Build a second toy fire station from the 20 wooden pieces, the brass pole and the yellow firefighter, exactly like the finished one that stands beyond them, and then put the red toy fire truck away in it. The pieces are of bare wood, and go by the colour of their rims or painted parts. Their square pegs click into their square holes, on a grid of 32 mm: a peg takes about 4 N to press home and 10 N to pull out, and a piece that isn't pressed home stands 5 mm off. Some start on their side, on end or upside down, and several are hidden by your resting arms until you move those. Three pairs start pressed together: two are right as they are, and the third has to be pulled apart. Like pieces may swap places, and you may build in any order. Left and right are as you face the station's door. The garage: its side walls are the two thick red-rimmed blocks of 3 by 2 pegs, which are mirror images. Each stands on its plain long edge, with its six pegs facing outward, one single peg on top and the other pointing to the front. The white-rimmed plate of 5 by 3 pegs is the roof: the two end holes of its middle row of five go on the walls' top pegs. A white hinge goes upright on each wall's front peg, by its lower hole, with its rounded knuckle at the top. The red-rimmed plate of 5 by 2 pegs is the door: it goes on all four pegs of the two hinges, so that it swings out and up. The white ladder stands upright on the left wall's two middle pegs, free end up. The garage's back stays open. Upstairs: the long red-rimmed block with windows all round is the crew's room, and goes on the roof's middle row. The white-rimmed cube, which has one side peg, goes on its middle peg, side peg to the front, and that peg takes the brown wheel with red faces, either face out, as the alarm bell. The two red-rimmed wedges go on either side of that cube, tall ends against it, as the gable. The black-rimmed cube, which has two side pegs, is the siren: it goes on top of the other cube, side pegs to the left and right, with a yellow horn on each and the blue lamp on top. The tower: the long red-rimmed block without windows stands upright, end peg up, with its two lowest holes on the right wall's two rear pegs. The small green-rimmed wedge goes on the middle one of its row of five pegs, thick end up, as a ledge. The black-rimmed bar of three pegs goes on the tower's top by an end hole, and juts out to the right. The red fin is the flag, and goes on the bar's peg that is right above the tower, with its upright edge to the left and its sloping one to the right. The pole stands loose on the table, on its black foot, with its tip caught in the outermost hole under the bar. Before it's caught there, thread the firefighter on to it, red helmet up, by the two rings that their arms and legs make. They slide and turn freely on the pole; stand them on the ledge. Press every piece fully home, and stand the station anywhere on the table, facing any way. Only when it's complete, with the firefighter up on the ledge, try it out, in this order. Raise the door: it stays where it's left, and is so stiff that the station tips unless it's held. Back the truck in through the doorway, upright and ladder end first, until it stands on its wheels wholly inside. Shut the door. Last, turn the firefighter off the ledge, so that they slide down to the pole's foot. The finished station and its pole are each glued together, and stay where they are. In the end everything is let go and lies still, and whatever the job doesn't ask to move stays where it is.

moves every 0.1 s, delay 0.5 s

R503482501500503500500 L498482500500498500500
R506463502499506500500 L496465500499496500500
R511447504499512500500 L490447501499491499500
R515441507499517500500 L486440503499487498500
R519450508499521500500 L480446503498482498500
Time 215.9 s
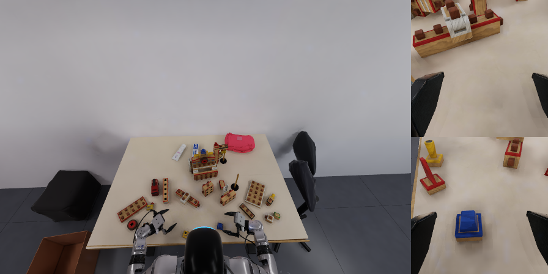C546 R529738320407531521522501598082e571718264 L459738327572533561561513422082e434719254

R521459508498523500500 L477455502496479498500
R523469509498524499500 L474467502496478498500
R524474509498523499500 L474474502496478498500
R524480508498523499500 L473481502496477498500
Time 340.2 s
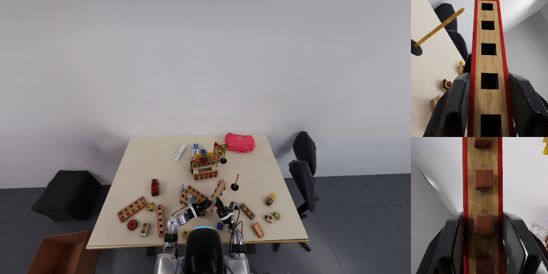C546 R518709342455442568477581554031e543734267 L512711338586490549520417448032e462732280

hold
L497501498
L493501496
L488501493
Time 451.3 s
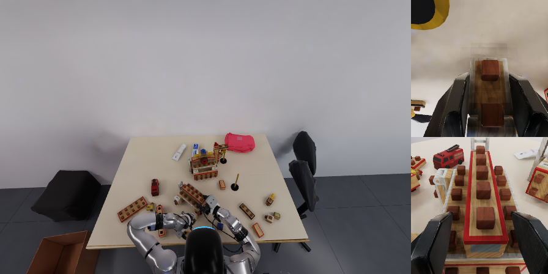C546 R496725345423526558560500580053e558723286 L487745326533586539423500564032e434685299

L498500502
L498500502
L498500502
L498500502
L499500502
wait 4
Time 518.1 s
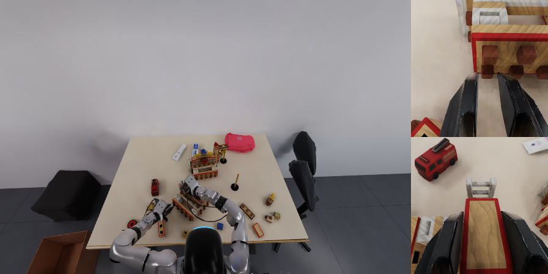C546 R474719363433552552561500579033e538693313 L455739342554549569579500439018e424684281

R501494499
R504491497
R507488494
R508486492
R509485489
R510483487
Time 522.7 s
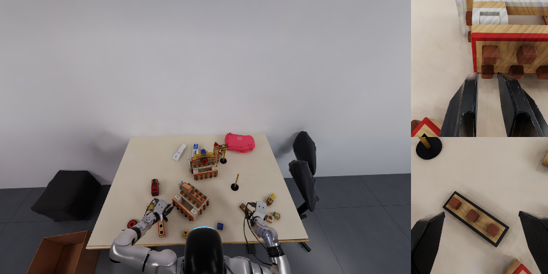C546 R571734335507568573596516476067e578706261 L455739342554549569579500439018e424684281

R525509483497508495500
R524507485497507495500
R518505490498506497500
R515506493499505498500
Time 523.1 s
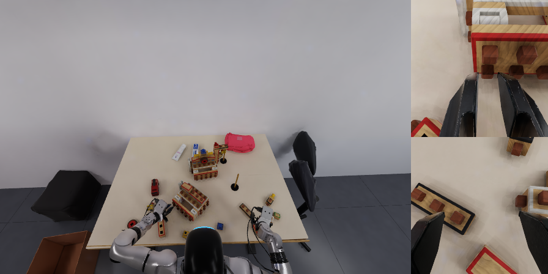C546 R579736328517571569594511466067e578706256 L455739342554549569579500439018e424684281

R512508496500504498500
R512508496500504498500e496508499
R510508497499503498500e496507500
R510508496498503498500
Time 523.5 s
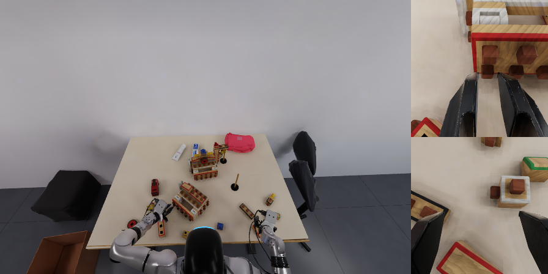C546 R586739324524572565591506460067e576708253 L455739342554549569579500439018e424684281

R510507497499503497500
R509508497499502498500
R506506498
R505503498
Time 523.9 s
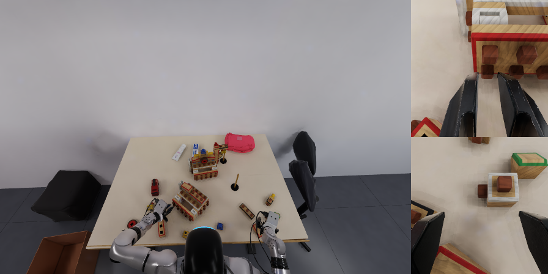C546 R588741323526572565590506457067e576709252 L455739342554549569579500439018e424684281

R504500499
R504500498
R504500498
R504500499
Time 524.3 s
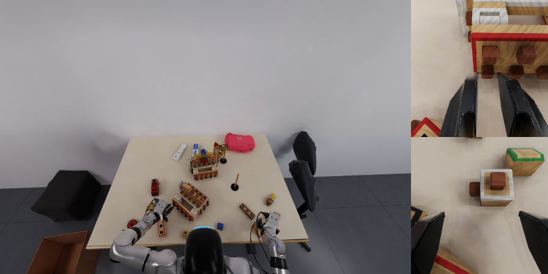C546 R590744322528572563589504455067e575711253 L455739342554549569579500439018e424684281

R504500498
R504500498
R504500499
R504500499
R503500498
R503500498
R503500498
R503500499
R503500499
R503500499495497497500
R503500499490492496500
R502500499486488495500
R499503498484486497500
R499502499482486497500
R500501499482486496500
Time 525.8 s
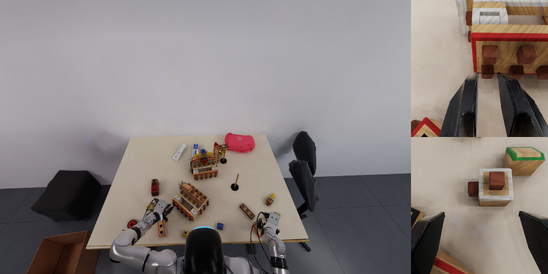C546 R591744323528573563590503456067e575710254 L455739342554549569579500439018e424684281

R500502499482486496500
R500505496481486496500
R503503496480486495500
R504502497481486494500
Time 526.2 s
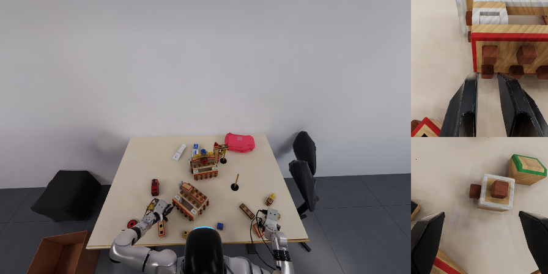C546 R591742324524580555595491471067e579704259 L455739342554549569579500439018e424684281

R505503495480486494500
R507505493479487493500
R508503493479487492500
R510504493479487491500
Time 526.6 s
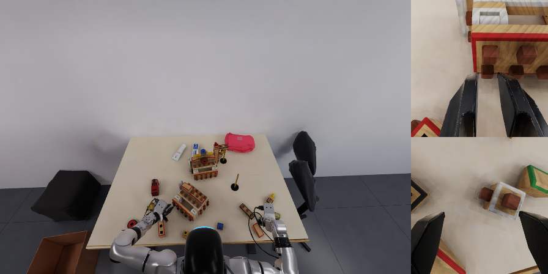C546 R589741326517589543598484493067e581695268 L455739342554549569579500439018e424684281

R510504493479486491500
R510503494479486491500
R509502495479485491500
R509502496480484491500
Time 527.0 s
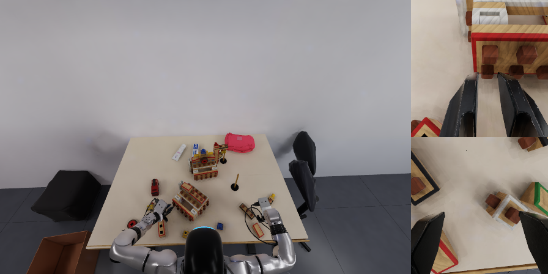C546 R587739328514595529597481517067e580689278 L455739342554549569579500439018e424684281

R509501497480484492500
R509501497480484492500
R509499499481484492500
R509499499482483492500
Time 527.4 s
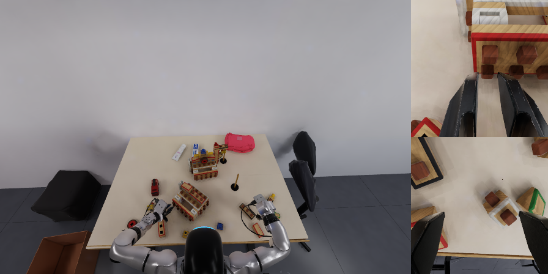C546 R586738329516598511590481538067e577685286 L455739342554549569579500439018e424684281

R510499500482483492500
R509500499482483493500
R510502499483483493500
R511503498484484493500e488499513
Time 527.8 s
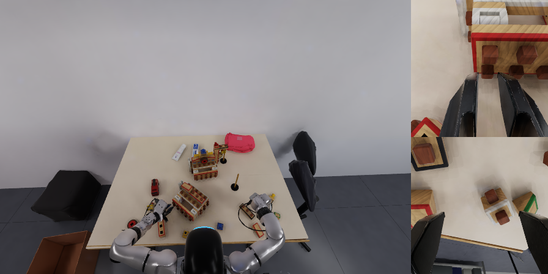C546 R586737329521598496581485556067e573683293 L455739342554549569579500439018e424684281

R511504499487488494500e489498511
R509506497490491496500
R510508494492494497500
R508504497495496498500
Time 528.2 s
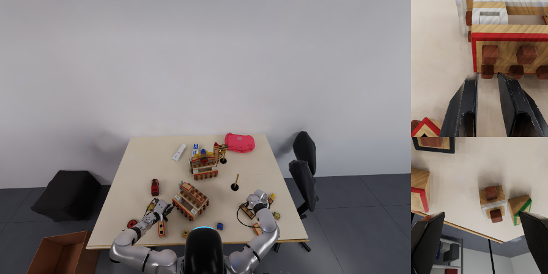C546 R587737329530593481568494573067e569683298 L455739342554549569579500439018e424684281

R505501499497498498500
R505500500
R504500499
R504499499
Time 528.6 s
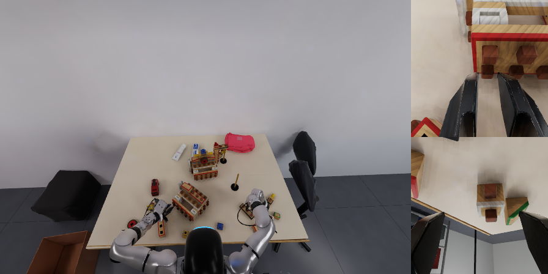C546 R589739329539588471555503584067e566683302 L455739342554549569579500439018e424684281

R504499499
R504499500
R505499500
R504499500
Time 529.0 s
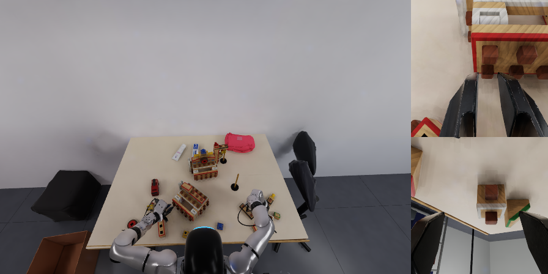C546 R589740329540587470553505585067e565684302 L455739342554549569579500439018e424684281

R504499499
R504499499
R504499499
R505499500
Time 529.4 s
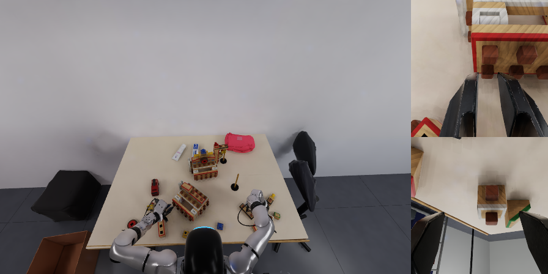C546 R589740328540587470553505585067e565684302 L455739342554549569579500439018e424684281

R505499500
R508499501500498498500
R509500502501497498500
R511501503501497498500
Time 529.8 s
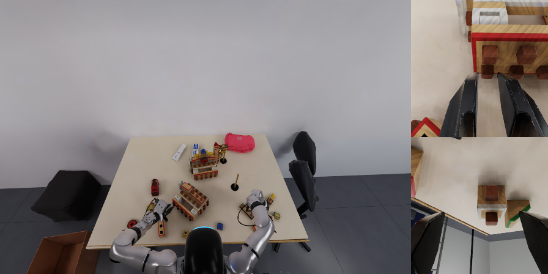C546 R589740328540587470553505585067e565684302 L455739342554549569579500439018e424684281

R512501504502497498500
R512500505502496498500
R510500504501497498500
R509499502500498497500
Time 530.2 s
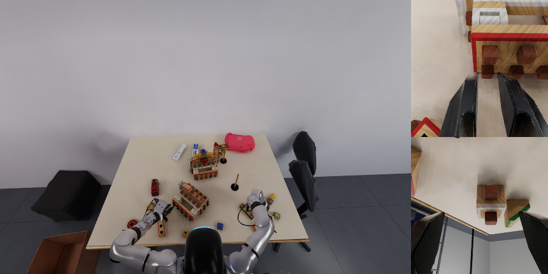C546 R590740329540587470552505585067e565684302 L455739342554549569579500439018e424684281

R507498501
R504498501
R505498501
R505498501
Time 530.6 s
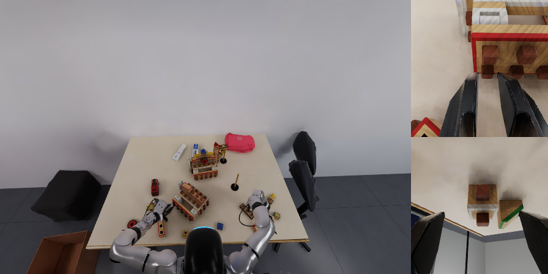C546 R592741330541587473550503587067e566684302 L455739342554549569579500439018e424684281

R506498501
R505498501
R505498501
R505498501
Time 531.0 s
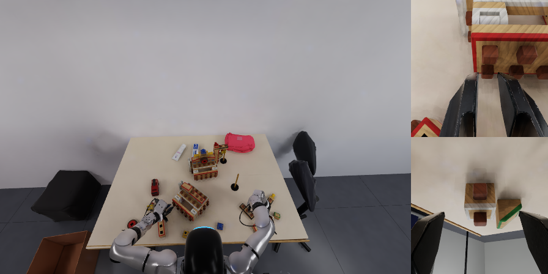C546 R592741330541587474550503587067e566684302 L455739342554549569579500439018e424684281

R505498501
R505498501
R505498500
R503499500
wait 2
R505506498
R508512497
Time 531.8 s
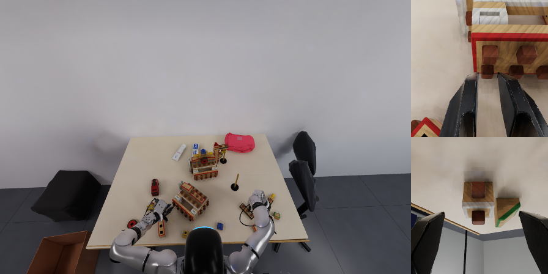C546 R593741330543586474549502587067e566685302 L455739342554549569579500439018e424684281

R509516496
R507516497501500501500
R505514497
R504512498
R503509499
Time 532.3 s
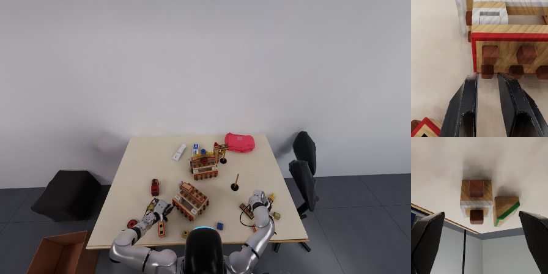C546 R594742330544586474548502588067e566685302 L455739342554549569579500439018e424684281

R502507498501500501500
R501504498
R500502498
R500501498500501501460
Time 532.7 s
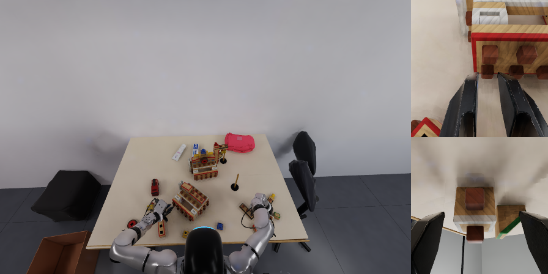C546 R597747329545585474548502588067e566688301 L455739342554549569579500439018e424684281

R500501498500501501460
R500501498500501501460
R500501498500502501464
R500501498500502501469
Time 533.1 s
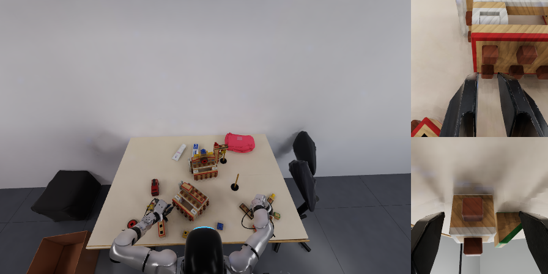C546 R598749329545586476546501589067e566690301 L455739342554549569579500439018e424684281

R501501498500501501470
R499502498500501501470
R499499498
R500495498
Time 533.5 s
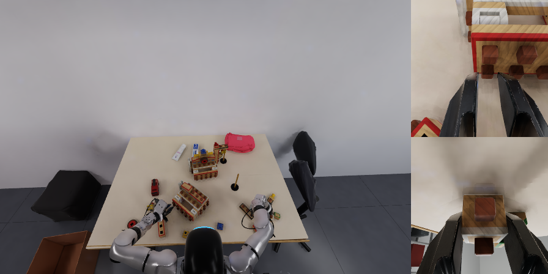C546 R598749329545586476546501589031e566690301 L455739342554549569579500439018e424684281

R500490498
R500487498
R501484497
R501483497
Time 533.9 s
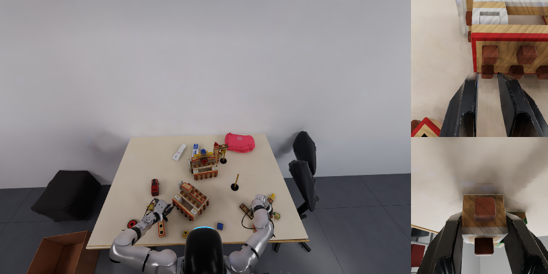C546 R598749329545586476547501589031e566690301 L455739342554549569579500439018e424684281

R502488497
R502495497
R501499498
hold
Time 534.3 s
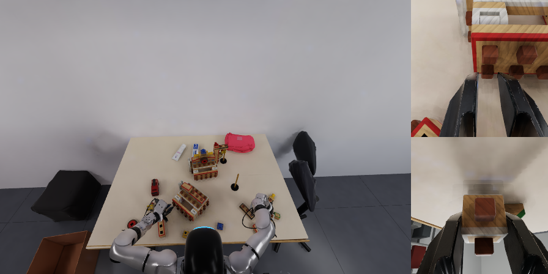C546 R598746329544587476547501588031e567687300 L455739342554549569579500439018e424684281

hold
R501499499
hold
hold
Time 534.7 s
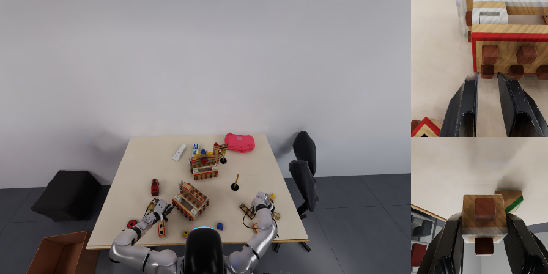C546 R598742328544586476547501588031e568685299 L455739342554549569579500439018e424684281

hold
R498492500500493500490
R495486501500486500490
R489484502500480500490
R481488505499476500490
R476489506499476499490
R474490506499476499490
R471491507500476499490
R470492507500476500490
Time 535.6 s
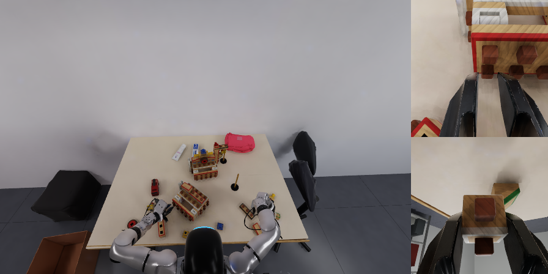C546 R598739328545587479542500591031e570682297 L455739342554549569579500439018e424684281

R468492507500476500490
R467492507499476500490
R466492507499475500490e496489500
R465492508500475499490e495489501
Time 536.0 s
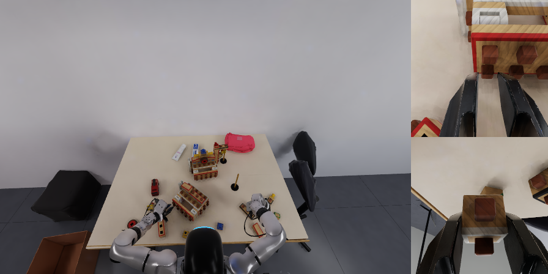C546 R590734330550586494513500599031e572676293 L455739342554549569579500439018e424684281

R465494506499476499490
R464497505498476499490
R463494508499475500490
R462493508500475500490
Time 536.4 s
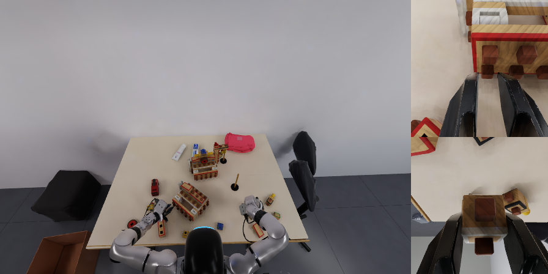C546 R581731332551586506489500599031e573673291 L455739342554549569579500439018e424684281

R461492509500475500490
R460491509500474500490
R461491509500475500490
R461492508500475500490
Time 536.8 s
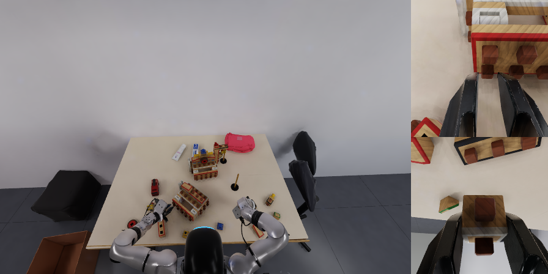C546 R570727334548586520462500593031e571670291 L455739342554549569579500439018e424684281

R460492508500475500490
R460491508500475500490
R460491508500475501490
R460491508500475501490
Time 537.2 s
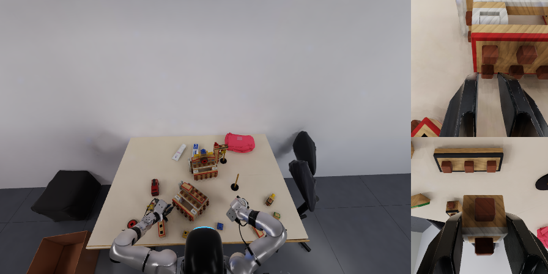C546 R559725337541585532438501578031e569668292 L455739342554549569579500439018e424684281

R461491507500475500490e487490507
R460491507500475500490e486490507
R462492506500476500490
R463495505498477500490
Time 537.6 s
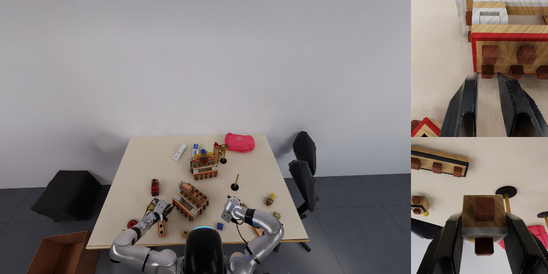C546 R545721340529585543416501555031e566666295 L455739342554549569579500438018e424684281

R461492506499476501490
R461491507500476501490
R462490507501476501490
R462490506501476500490
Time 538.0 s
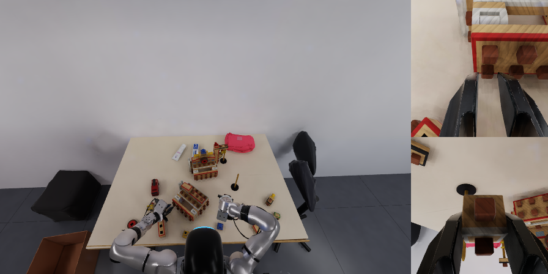C546 R532718343516584551404501528031e562663297 L455739342554549569579500438018e424684281

R463490506500476500490
R464490506500476501490
R464491507500476501490
R465491507500476501490
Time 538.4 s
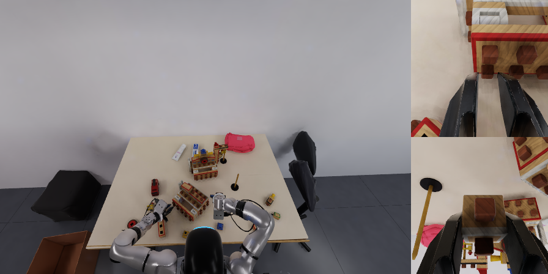C546 R522717345504585552400502505031e558661300 L455739342554549569579500439018e424684281

R466493506500476500490
R468494506500476500490
R470496507500477500490
R473497507500478501490
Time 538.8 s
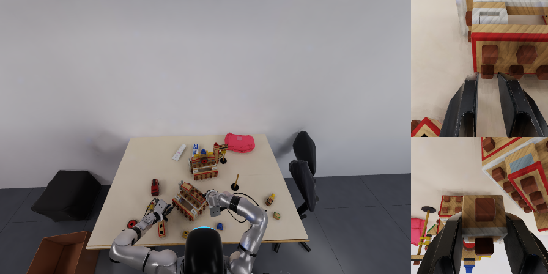C546 R509714347488585551404502473031e551660303 L455739342554549569579500438018e424684281

R481498504500485501490
R486500505500487501490
R486503503500487501490
R486503504500488500490
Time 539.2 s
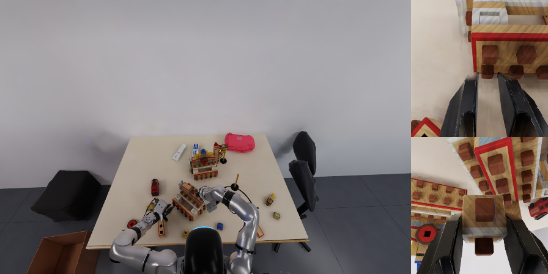C546 R497712350474585545416503446031e544661306 L455739342554549569579500438018e424684281

R490504503500492501490
R494505503500495501490
R497507501500497501490
R495507501500497501490
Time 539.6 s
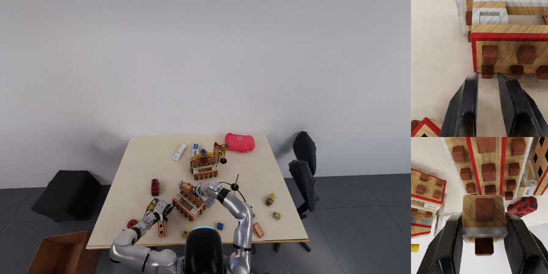C546 R491713352465585539428503430031e538662308 L455739342554549569579500438018e424684281

R495507500499497501490
R495506500
R497502500
R497500499
